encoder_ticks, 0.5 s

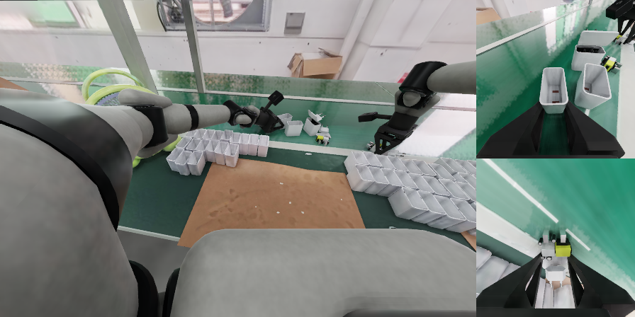R joints -87 53 -91 -65 34 55 -63, 458 -450 16, -10 -6 -99, 54 -84 0, 41. L joints -65 17 -71 -69 61 6 -24, 615 -115 20, 33 -83 -44, -93 -37 0, 30. Torso joints 693. Base. Camera 61 60 375, 70 0 -71, 0 -100 0
1053,2653,1016,1308,2434,2673,1334,41,1303,2247,1238,1268,2742,2120,1770,30,693,0,0,2048

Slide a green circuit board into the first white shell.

1052,2650,1017,1309,2431,2663,1327,0,1313,2246,1261,1266,2725,2136,1770,0,693,0,0,2048
